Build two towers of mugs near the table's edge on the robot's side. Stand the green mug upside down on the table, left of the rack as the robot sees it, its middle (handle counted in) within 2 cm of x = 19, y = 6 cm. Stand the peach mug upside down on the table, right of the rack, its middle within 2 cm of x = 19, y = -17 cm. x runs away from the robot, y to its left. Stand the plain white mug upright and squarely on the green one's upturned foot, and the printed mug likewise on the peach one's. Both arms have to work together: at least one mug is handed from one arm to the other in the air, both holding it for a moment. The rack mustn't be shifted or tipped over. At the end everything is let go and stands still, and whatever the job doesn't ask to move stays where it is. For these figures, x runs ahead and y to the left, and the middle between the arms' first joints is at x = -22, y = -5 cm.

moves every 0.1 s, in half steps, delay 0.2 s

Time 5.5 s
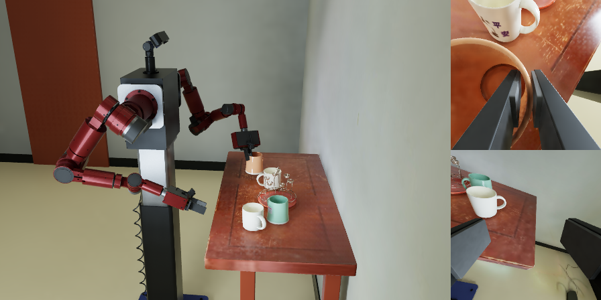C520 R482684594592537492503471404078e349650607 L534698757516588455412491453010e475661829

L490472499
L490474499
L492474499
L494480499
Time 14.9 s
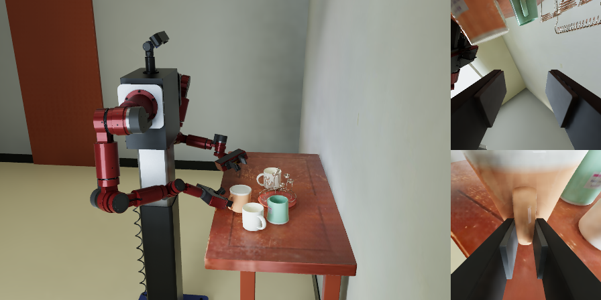C520 R507713659575550543551499414015e400673587 L521683706538483409585468542044e432676790

R500506500
hold
R500502500502500502529
R500502500500500502529
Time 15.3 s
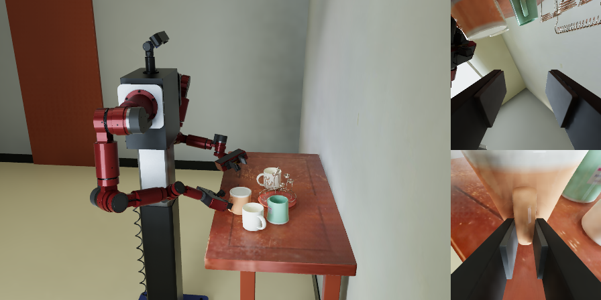C520 R507714659575550543551499414015e399673588 L521683706538483409585468542044e432676790

R500502498500500500519
hold
R491494495
R483486490
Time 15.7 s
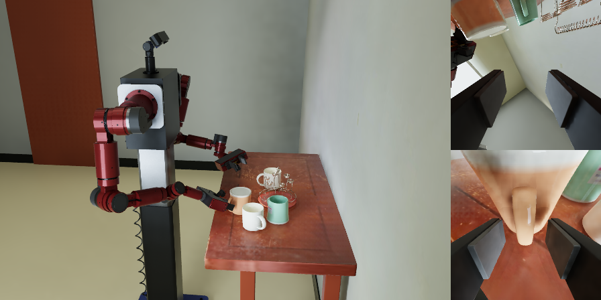C520 R507715659575550544551499414044e399673588 L521683706538483409585468542044e432676790

R479486488
R479486488
R481486488
R481486488
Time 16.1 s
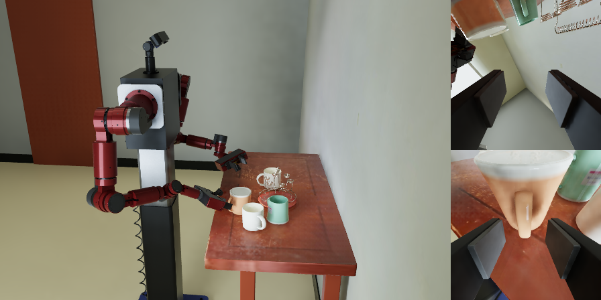C520 R503711657575550543550500414044e396672585 L521683706538483409585468542044e432676790

R479484488
R479486488
R487494493
hold
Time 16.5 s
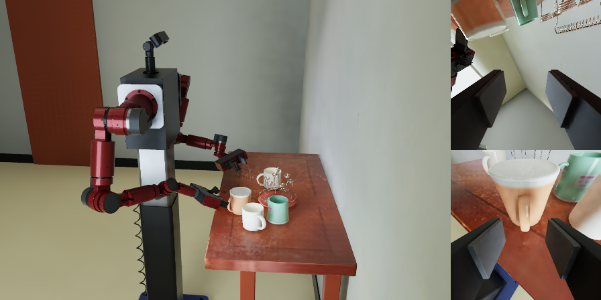C520 R499708654575550544551500414044e393670582 L521683706538483409585468542044e432676790

hold
hold
L502500500507502489500e509502505
L510502499526508463500e532502519
L525506503549514432500e564502535
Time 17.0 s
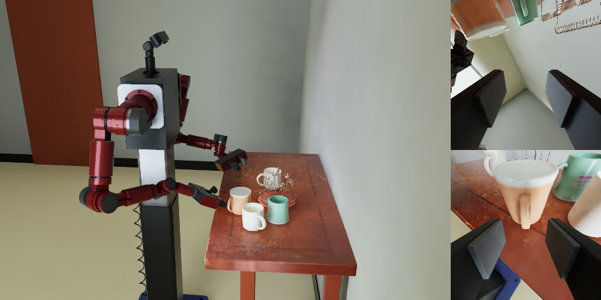C520 R499708654575550544551500414044e392670582 L521683706537484409584464541044e435676792

L546508515566518406500e590498550
L570508534576522389500e605488561
L593504558583522380500e614474566
L609492574580522385500e608464565
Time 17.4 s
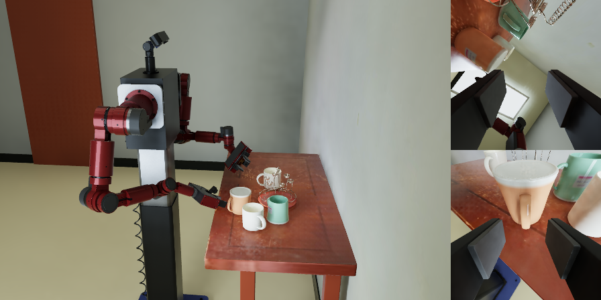C520 R499708654575550544551500414044e392670582 L527685708523505403552415508044e447675798

L610478580571520400500e595458556
L596470572556514421500e573462544
L561476546535508454500e543474527
L524490519512502485500e517488510
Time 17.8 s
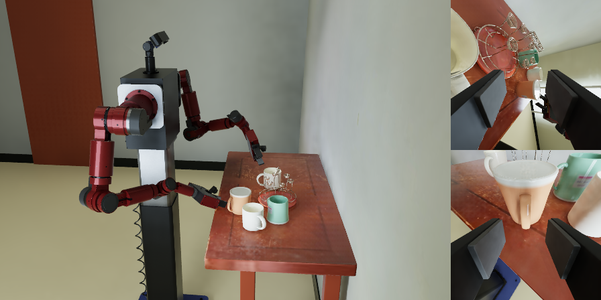C520 R499708654575550544551500414044e392670582 L549684723527540412474415453044e467669810

L504498504
hold
hold
hold
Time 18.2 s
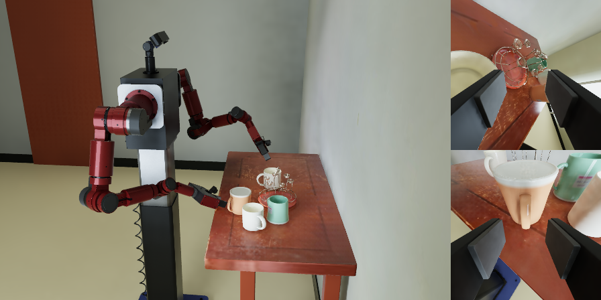C520 R499708654575550544551500414044e392670582 L554681727531545416462425446044e472666813

L504510504509502493500e506496501
L517532512529512475500e519488504
L535552524553522456500e535478504
L551558539568528446500e543470505
L556546548568532446500e543468505
L554532548561528453500e537470506
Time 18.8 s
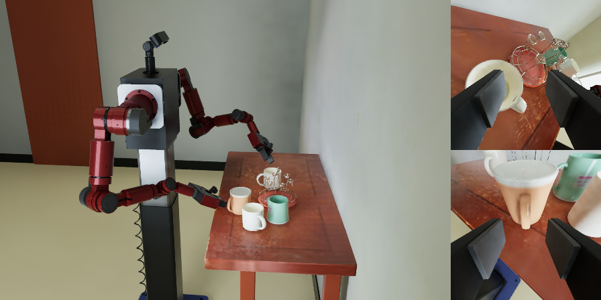C520 R499708654575550544551500414044e392670582 L559690731535560428440455434044e476663813

L536516534539518472500e523480504
L514504515515508488500e510492501
hold
hold
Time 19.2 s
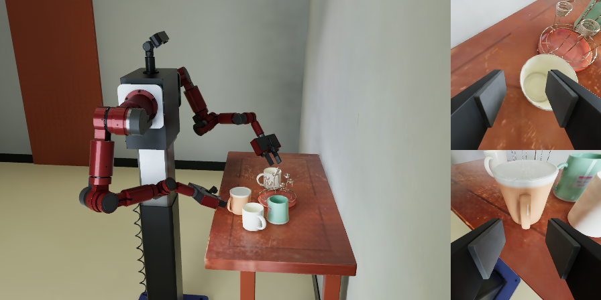C520 R499708654575550544551500414044e392670582 L568696739543572446422499437044e483658814

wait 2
L506510495
L509520489502500502500
L509522487
L509520489
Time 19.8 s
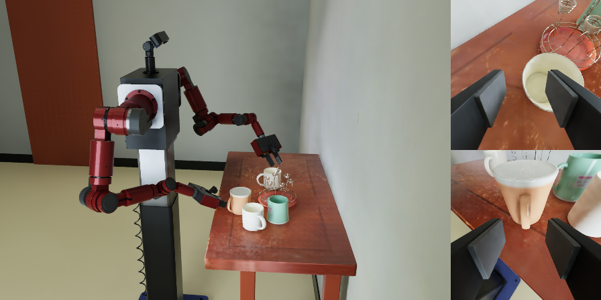C520 R499708654575550544551500414044e392670582 L569698739543573446422500437044e483658814

L507524489
L507524489
L507524489
L507524489
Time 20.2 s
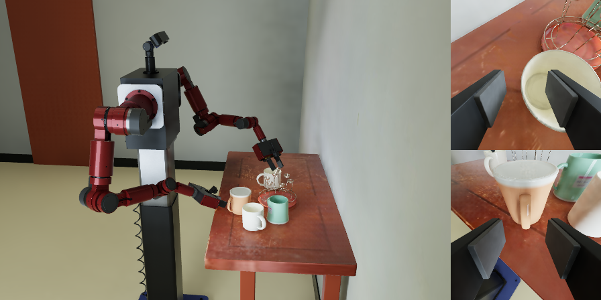C520 R499708654575550544551500414044e392670582 L571704736542573447422500437044e484657810

L507518491500500500486
L505514493500500500486
L502506496500500500465
L500502498500500500468
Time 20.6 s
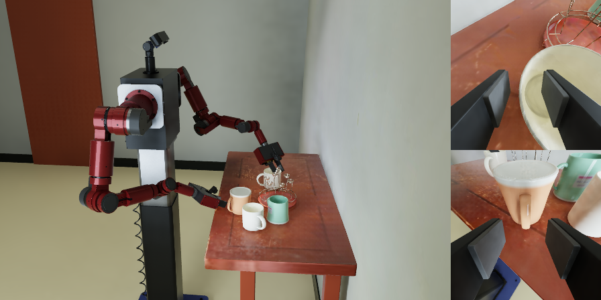C520 R499708654575550544551500414044e392670582 L573708735542573447422500437032e484657808

L500500498500500500485
L500500500500500500490
L500500500500500500490
L500500500500500500490
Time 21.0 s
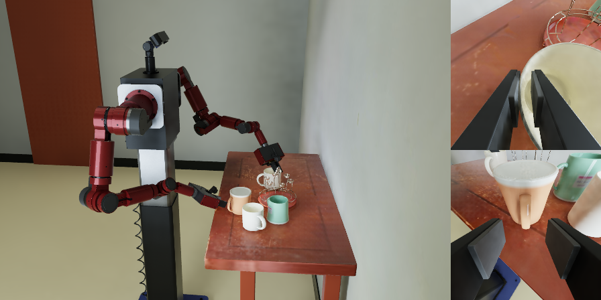C520 R499708654575550544551500414044e392670582 L573708734542573447422500437011e484657808

L492490503
L485482506
L483480506
L483480506
L490488503
L490488503
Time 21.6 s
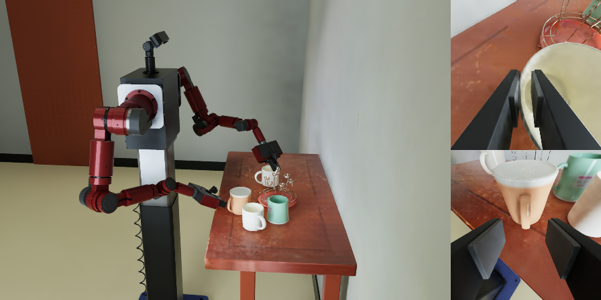C520 R499708654575550544551500414044e392670582 L569704735542573447422500438011e483658810

L485482506
L483480506
L483480506
L490488503
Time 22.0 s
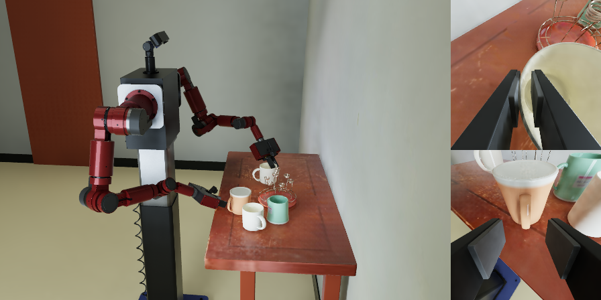C520 R499708654575550544551500414044e392670582 L567701736542573447422500438011e481660812

L498496502
hold
hold
hold
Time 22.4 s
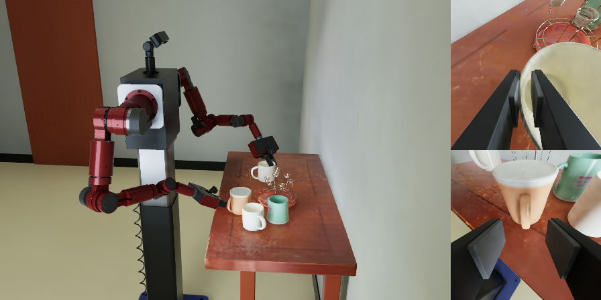C520 R499708654575550544551500414044e392670582 L565699737542573447422500438011e481660813

hold
L491492493496500504490e499502494
L467470473489504513490e498502480
L440442452482510522490e498502466
L421420442479518526490e499500456
L413410443477524525490e497498452
L421416454478522519490e495500458
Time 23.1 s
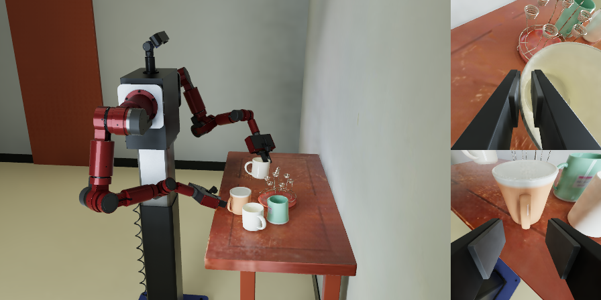C520 R499708654575550544551500414044e392670582 L555691731529573439420484443011e480661809

L449442473485516510490e497500472
L481476490494506503490e499498488
L498494496
hold
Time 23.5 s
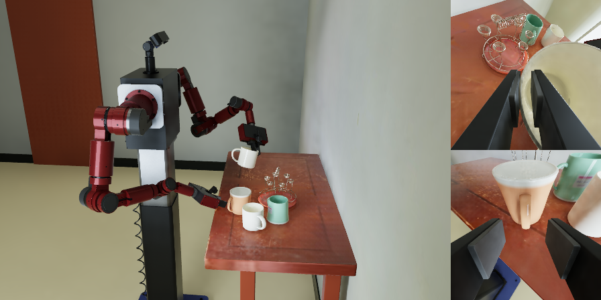C520 R499708654575550544551500414044e392670582 L541677723512567427416468457011e479661801

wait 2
L499500488500502500490e504496496
L495498454500506500490e512488483
L491498415500512498490e522476465
L483496383501516494490e529466451
